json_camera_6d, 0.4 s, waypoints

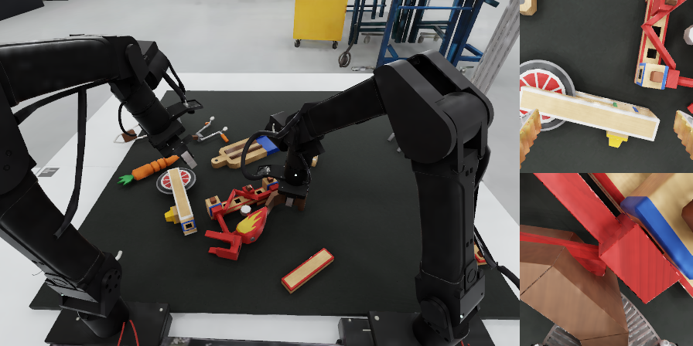R 79 68 729, -6 67 74, 24 -71 66, 14. L -176 -47 629, 29 57 77, 59 52 -61, 88. Camera 566, -1 -75 -66
{"right": {"position": [0.079, 0.068, 0.729], "rotation": [-0.969, -0.218, 0.116, 0.240, -0.713, 0.659], "gripper": 0.014}, "left": {"position": [-0.176, -0.047, 0.629], "rotation": [0.750, -0.635, 0.185, 0.594, 0.523, -0.611], "gripper": 0.088}}

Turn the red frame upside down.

{"right": {"position": [0.076, 0.068, 0.731], "rotation": [-0.967, -0.233, 0.098, 0.240, -0.725, 0.645], "gripper": 0.029}, "left": {"position": [-0.194, -0.048, 0.638], "rotation": [0.720, -0.646, 0.255, 0.649, 0.497, -0.576], "gripper": 0.088}}
